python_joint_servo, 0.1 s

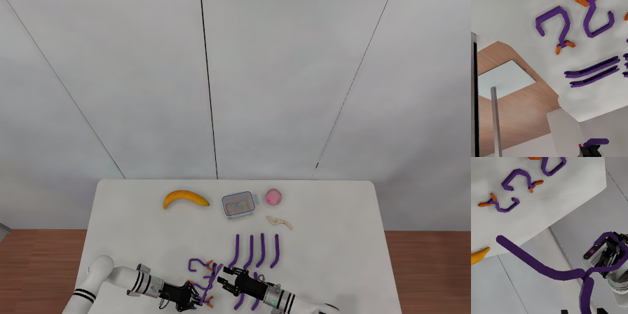R joints 20 80 -162 -91 -147 37 32, 282 -4 234, 40 91 -11, -79 41 45, 38. L joints -20 -89 112 72 67 82 -243, 215 79 180, -21 -85 -49, 90 -37 25, 5. Camera 67 -22 1351, 50 -1 -87, -1 -100 1
right.servo_j([0.341, 1.400, -2.828, -1.583, -2.557, 0.650, 0.552])
right.gripper.move(0.038)
left.servo_j([-0.348, -1.555, 1.947, 1.264, 1.171, 1.437, -4.235])
left.gripper.move(0.005)

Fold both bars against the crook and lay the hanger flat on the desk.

right.servo_j([0.435, 1.378, -2.847, -1.615, -2.464, 0.519, 0.904])
right.gripper.move(0.055)
left.servo_j([-0.347, -1.485, 1.918, 1.413, 1.264, 1.360, -4.184])
left.gripper.move(0.000)
